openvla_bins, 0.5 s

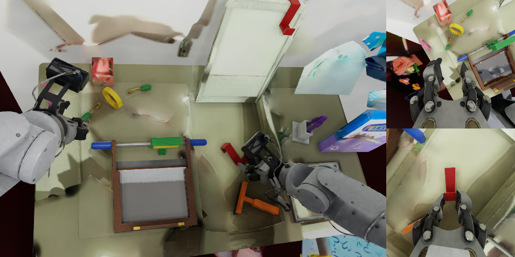R 146 96 960, -63 -17 76, 68 -59 43, 25. L -254 -20 707, -1 -19 98, 92 39 9, 41. Camera 866, 24 -36 -90

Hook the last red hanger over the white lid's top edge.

133 69 70 150 125 164 0 128 128 128 128 128 128 84
